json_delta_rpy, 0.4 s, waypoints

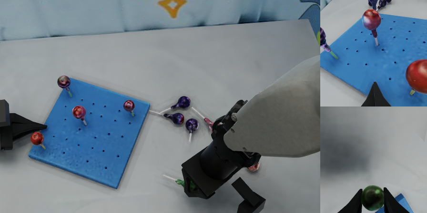R 344 -6 63, -15 34 -93, -55 75 36, 26. L 506 294 27, 14 -89 -43, -99 -9 -14, 0. Camera 159 73 770, 45 -4 -89, -9 -100 0

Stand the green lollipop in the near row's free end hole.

{"right": {"position": {"x": 22.7, "y": 61.1, "z": 17.4}, "rotation": {"roll": 1.7, "pitch": 16.2, "yaw": -20.0}, "grip": 0.15}, "left": {"position": {"x": -0.4, "y": 1.9, "z": -2.3}, "rotation": {"roll": 0.8, "pitch": 1.0, "yaw": 0.0}}}
